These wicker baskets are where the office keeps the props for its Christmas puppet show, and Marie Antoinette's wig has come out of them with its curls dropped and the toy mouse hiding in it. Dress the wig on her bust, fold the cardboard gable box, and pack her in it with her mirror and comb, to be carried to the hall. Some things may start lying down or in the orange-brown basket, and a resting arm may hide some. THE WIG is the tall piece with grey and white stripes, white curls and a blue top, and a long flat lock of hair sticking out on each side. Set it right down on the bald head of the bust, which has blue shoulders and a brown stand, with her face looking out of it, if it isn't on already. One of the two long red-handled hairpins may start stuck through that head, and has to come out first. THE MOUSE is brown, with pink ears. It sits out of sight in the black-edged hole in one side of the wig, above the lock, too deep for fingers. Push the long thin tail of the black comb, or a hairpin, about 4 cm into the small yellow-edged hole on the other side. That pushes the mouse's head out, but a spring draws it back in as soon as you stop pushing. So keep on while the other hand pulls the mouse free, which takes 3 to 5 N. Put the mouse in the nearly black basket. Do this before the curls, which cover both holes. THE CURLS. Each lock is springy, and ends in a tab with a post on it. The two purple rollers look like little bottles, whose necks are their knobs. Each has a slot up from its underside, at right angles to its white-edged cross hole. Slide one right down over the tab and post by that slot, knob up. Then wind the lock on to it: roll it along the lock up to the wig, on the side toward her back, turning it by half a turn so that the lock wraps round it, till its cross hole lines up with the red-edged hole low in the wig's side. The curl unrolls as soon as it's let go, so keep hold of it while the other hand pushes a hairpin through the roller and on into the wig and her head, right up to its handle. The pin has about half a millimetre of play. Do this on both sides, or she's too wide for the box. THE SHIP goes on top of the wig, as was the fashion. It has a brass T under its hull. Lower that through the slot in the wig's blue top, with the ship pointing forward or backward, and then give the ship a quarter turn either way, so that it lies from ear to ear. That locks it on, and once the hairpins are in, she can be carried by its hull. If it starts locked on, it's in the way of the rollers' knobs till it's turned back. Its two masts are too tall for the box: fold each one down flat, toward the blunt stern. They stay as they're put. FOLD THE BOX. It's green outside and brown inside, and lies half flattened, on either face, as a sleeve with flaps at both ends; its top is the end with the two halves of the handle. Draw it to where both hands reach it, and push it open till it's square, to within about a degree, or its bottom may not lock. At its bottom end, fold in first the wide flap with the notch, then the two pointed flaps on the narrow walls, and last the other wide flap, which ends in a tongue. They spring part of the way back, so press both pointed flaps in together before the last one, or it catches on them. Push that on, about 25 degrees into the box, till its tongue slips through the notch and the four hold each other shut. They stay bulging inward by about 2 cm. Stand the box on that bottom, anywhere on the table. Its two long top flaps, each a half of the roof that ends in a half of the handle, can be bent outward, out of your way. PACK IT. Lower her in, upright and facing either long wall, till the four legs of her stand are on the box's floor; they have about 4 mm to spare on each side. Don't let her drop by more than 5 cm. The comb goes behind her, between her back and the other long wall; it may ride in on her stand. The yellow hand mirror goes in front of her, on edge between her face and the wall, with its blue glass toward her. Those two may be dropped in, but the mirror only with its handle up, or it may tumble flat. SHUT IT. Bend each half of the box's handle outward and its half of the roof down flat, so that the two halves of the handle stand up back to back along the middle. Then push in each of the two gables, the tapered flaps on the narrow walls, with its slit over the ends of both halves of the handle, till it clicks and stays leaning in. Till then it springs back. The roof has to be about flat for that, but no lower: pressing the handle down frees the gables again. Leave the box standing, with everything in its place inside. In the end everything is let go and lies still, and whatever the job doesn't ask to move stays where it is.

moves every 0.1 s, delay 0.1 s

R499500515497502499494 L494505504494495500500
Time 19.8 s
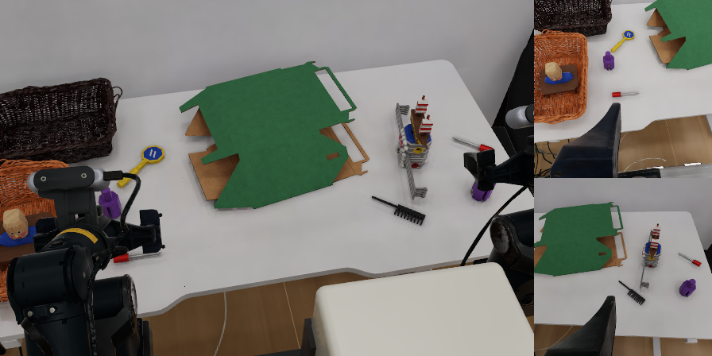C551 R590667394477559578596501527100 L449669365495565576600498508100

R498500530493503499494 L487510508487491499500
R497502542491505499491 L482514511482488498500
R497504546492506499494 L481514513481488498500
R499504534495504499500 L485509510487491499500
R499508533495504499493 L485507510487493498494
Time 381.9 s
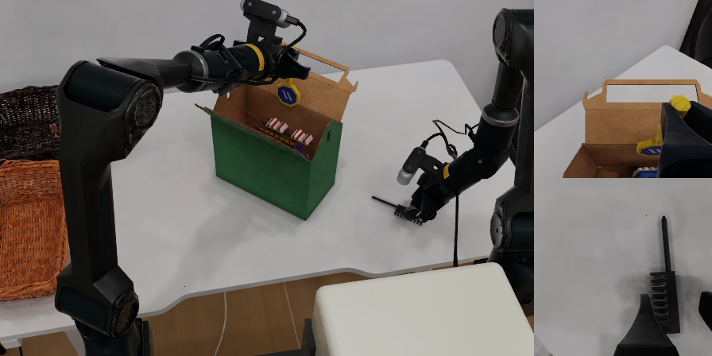C551 R578748429464591521549499587044 L515676463547546575585500447014

R493519499 L506520501
R496514497 L504519503503501499490
R498508495 L504516503503501499490
R500505494 L503511503503501499490
R500504494 L503504503503500498490
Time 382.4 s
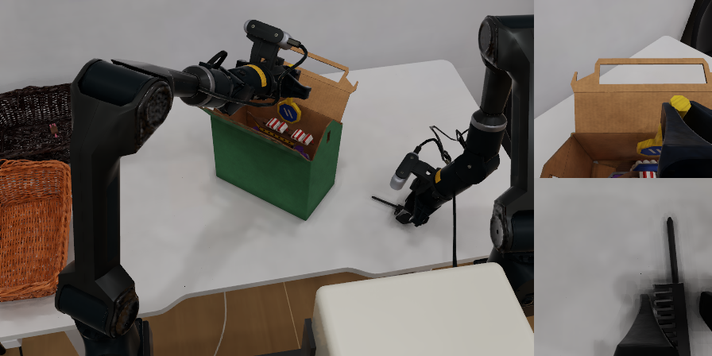C551 R576753431464591521549499587044 L516686462547547574584500446014

R500504493 L503502504503500498490
R500504493 L503502504503500498490
R500504494 L503503503503501498490
R500504493 L503504503503501498490
R500504493 L502503503503500498490
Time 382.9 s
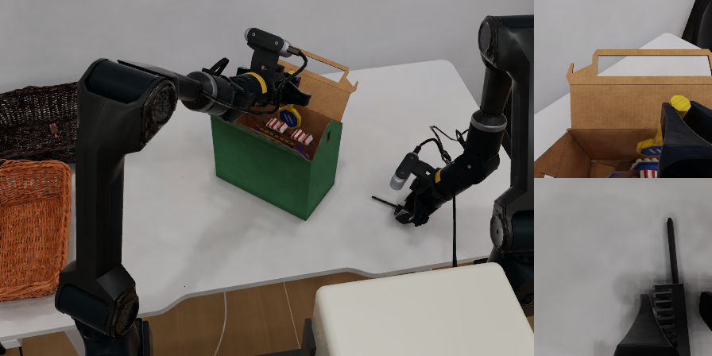C551 R576753431464591521549499587044 L516690462548547575584500446014

R500504493 L502503504503500499490
R500504493498499499460 L501500504503500499490
R500504493498499499460 L502497504503500499490
R501503494498499499469 L502495503503500498490
R502503494497500499477 L502494503503500498490
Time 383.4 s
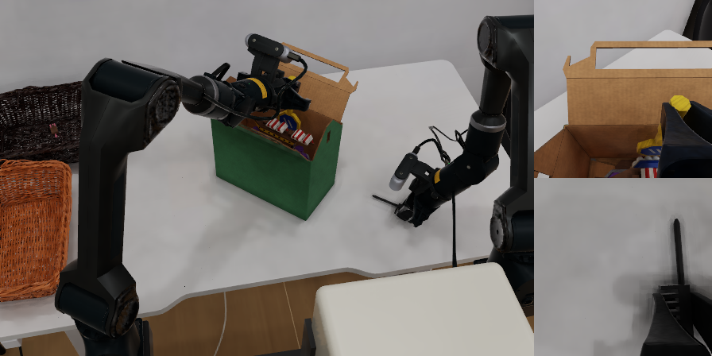C551 R576753431464591521548499588023 L516692462547547575584500446014

R502504494497500499477 L502495503503501498490
R502504494498500499477 L502494503503501498490
R502504494 L502494503503501498490
R501504494 L502495504503500498490
R501503494 L501495504503500498520
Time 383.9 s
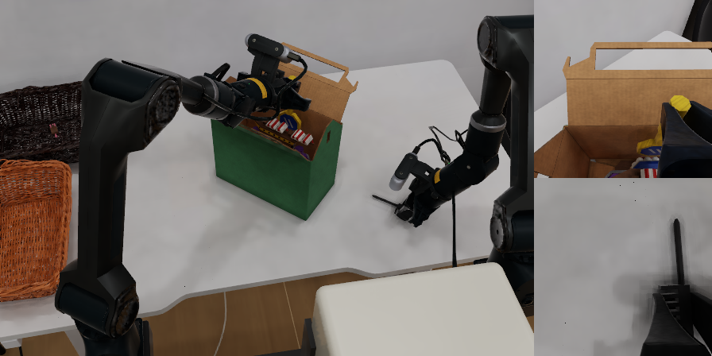C551 R576753431464591521548499588023 L516692462548546575584500446014

R501503494 L501495504503500499520
R502504494 L501495503503500499516
R501504494 L501495503
R501503494 L501495503
R501503494 L502495503
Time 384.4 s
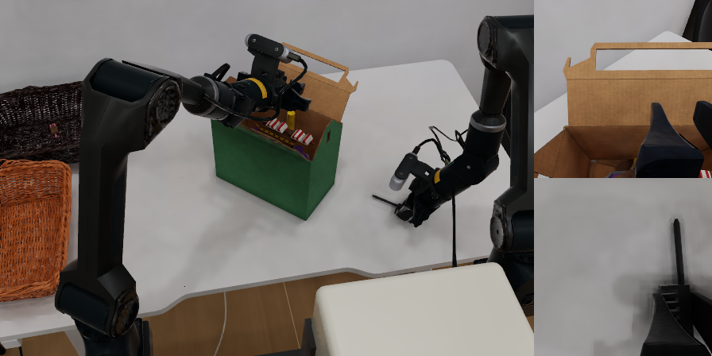C551 R576753431464591521548499588023 L516692462548546575584500446033

R502504495 L502495503
R502504495 L502495503
R502503495 L502495503
R501503494 L502495503
R501504494 L502496503
R501504494 L501497502
R502504494 L501498501
R502504494 L501498501
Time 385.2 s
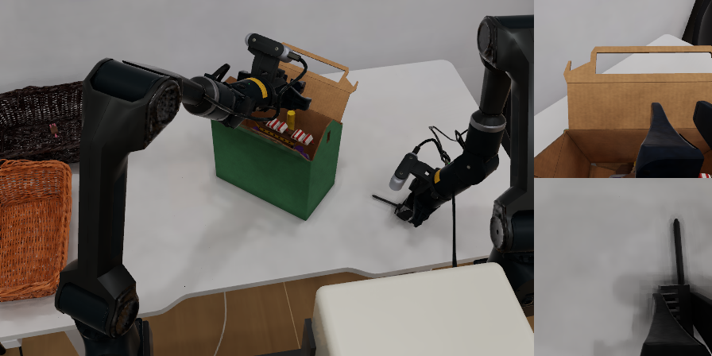C551 R576753431464591521548499588023 L516692463548545575584500446033

R502503494 L500498501
R501503494 L500498501
R501504494 L501498501
R501504494 L501498501
R501504494 L501498501
R502504494 L500498501
R502504494
R502503494
R501503494 L501498501
R501504493497500499490 L500498501
R501504494497500499490
R502504494
R502504494
R502504494
R502504494
R502504494
R502504494
R502504494
R502482493499499498490 L496477493
R502461492 L491455486
R503448491504500496490 L486443480498498498500
R505447485506501495490 L483443478496496496500
R506453482508501493490 L481460479492492492500
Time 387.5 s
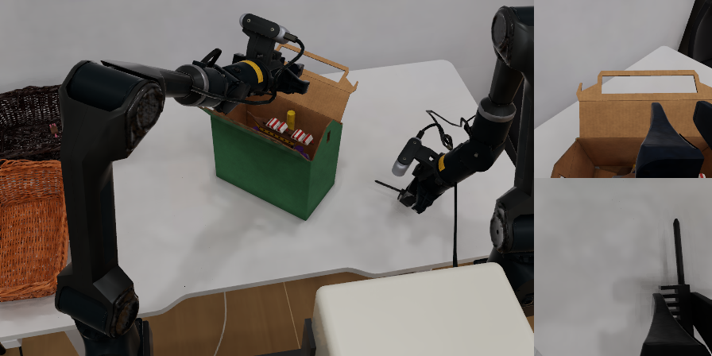C551 R576740432465590526548494587023 L514677460549542577585500447033

R507456483509502493490 L479475481489489489500
R506470486506502495490 L483489486490490491500
R504470488508501496490 L483494486488489489500
R502467489510501497490 L481495486487487487500
R501474491508501498490 L484497488489490489500
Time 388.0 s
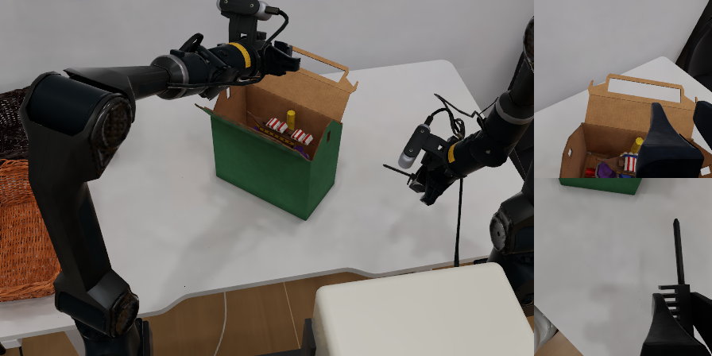C551 R577724428471588539547478585023 L508666454545543578589484457033

R500473490509501498490 L483498488488489489500
R499469490511500498490 L481500487486488488500
R500476491508500498490 L483502489488490490500
R497475492509500500490 L483503490488490490505
R494471493510499501490 L482505489488490490505
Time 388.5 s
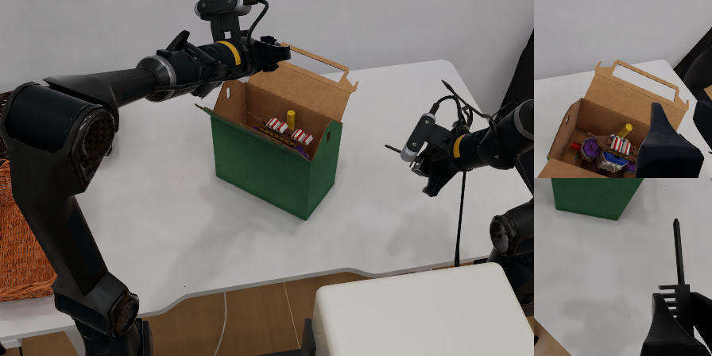C551 R575710427471580552546464581023 L503663450541547578590466473034

R493470493510499502490 L483505489488490490500
R490469495509499503490 L483506489488490489500
R487468495508499504490 L483506489487490489500
R486467497508498504490 L483507489487491490500
R482465501507499506490 L484508488488492491500
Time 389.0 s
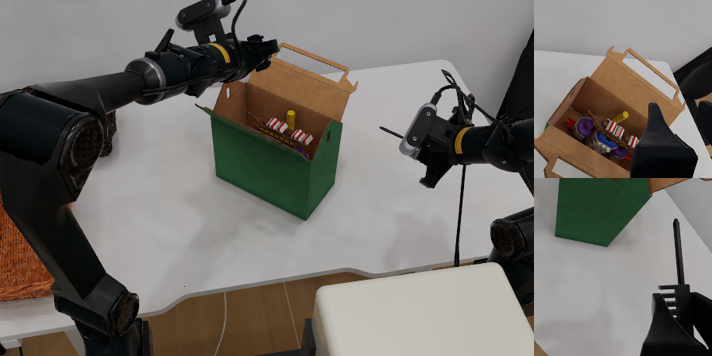C551 R570697426466570563545453576023 L498664447538552577587451491038

R479464503505499507490 L485508488488492491500
R476463504503498507490 L485509488488492490500
R483473503502499505490 L489507490491494493500
R482475504499500505490 L489508490491494493500
R478474504497499505490 L489509489490493493500
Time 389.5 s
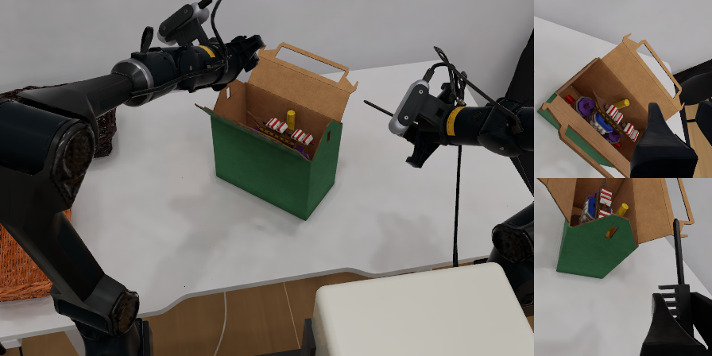C551 R561684428458563566545452575023 L493665444537557574580440506038

R472470505496498505490 L487510488488492491500
R480480503497498503490 L490509489490493492500
R479482504495499503490 L490510489490493493500
R475481505493499503490 L490511489489493492500
R469476506492499503490 L488512488488491491500
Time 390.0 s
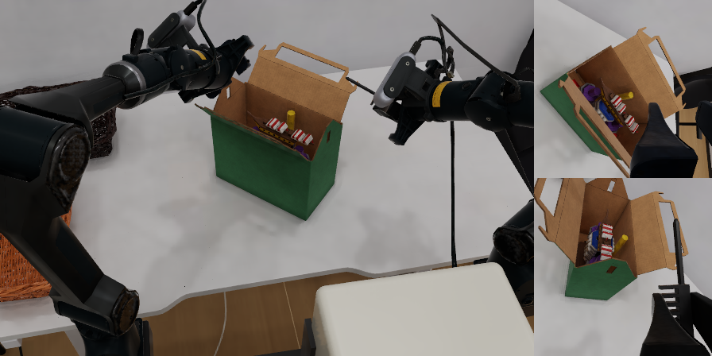C551 R551673430453562563547457577023 L490668442536561571573434520038

R477483504494499502490 L490510490491494493500
R476486504492500502490 L491512489490493492505
R473486505490500502490 L491514489489493492505
R466482507488500503490 L489516487487492491500
R476487504491499503490 L492512489490494493500
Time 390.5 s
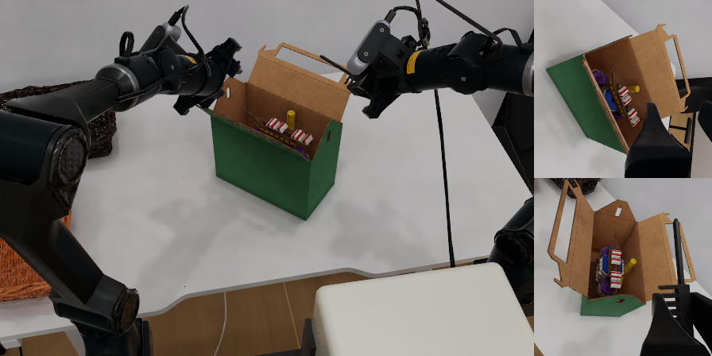C551 R539665433449565557549468581023 L486671439535565567564431534042

R474492506489499502490 L492514489489493493500
R469496508486499501490 L491516488488492492500
R466497509484500500490 L490518487487491491500
R465505510482500500490 L490521487486491491500
R465513510479500499490 L491522488486491491500
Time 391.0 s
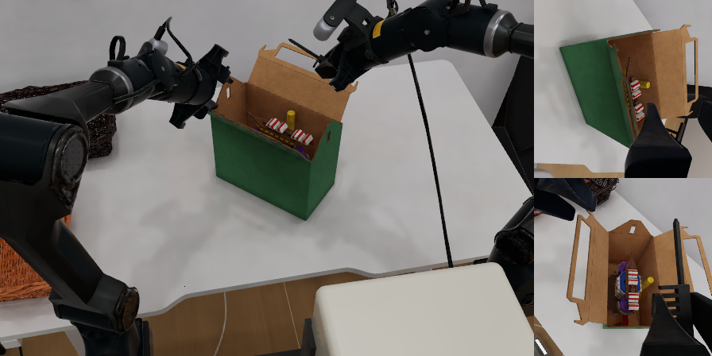C551 R526661438447572545550483585023 L483676436535570562552431549042

R475514507484500499490 L494518490488493493500
R479521506483500498490 L496516490490495494500
R481526509482500497490 L497515491491496495500
R484523509484500497490 L498513492493497496500
R487529507484500497490 L499511493494499498500
